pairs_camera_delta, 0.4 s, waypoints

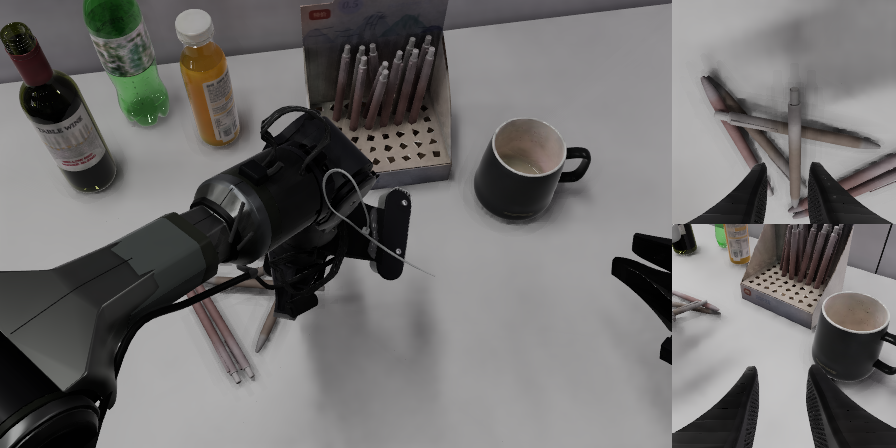R 264 31 591, -66 -39 64, 70 -61 36, 25. L -42 38 674, -15 35 93, -16 92 -37, 22. Camera 697, 0 -50 -87

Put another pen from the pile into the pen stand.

R: position x=+0 y=+0 z=+0 rotation rx=+0.0 ry=+0.1 rz=+0.0 grip=-1 | L: position x=+6 y=+29 z=+59 rotation rx=-9.3 ry=+8.1 rz=-4.6 grip=-1
